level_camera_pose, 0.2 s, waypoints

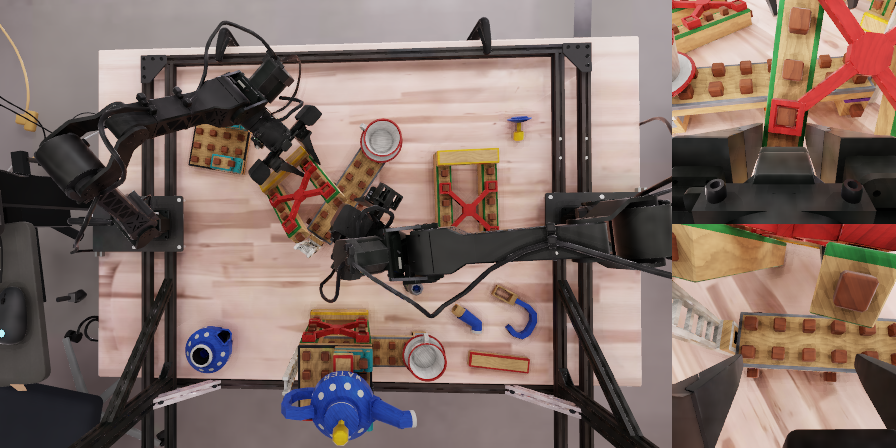R -16 733 7, -49 82 29, 51 0 86, 78. L -95 777 118, 65 50 -57, -66 -1 -75, 34. Camera 850, -5 100 0, 100 5 0
R496683252451582529551500586078 L476694279565550443434499425034

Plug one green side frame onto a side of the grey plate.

R496683252451582528550500587078 L478695278568550447439499421016
